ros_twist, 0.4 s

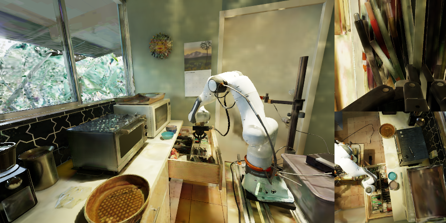R 363 -436 -66, -2 -1 -100, 99 12 -2, 7. Camera 202 768 495, 36 -91 -21, -93 -36 -4

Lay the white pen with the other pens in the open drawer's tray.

twist: {linear: {x: 0.000, y: 0.001, z: -0.081}, angular: {x: 0.00, y: 0.01, z: -0.01}}
gripper: {position: 0.000}
